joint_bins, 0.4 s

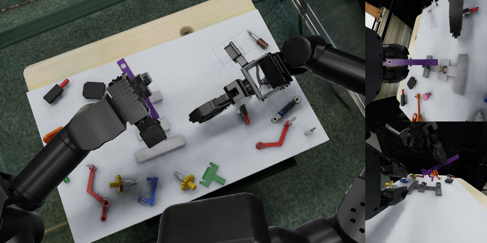R joints -74 -62 93 -88 -127 56 24, 376 -111 92, -4 92 -40, 8 -40 -92, 30. L joints -68 31 -67 -106 -47 -14 -85, 514 9 147, 49 -14 -86, -10 97 -21, 20. Camera 131 40 1046, 25 -12 -96, -39 -92 1

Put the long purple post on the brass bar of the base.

128 128 128 128 128 128 128 92 121 124 95 120 76 131 128 0
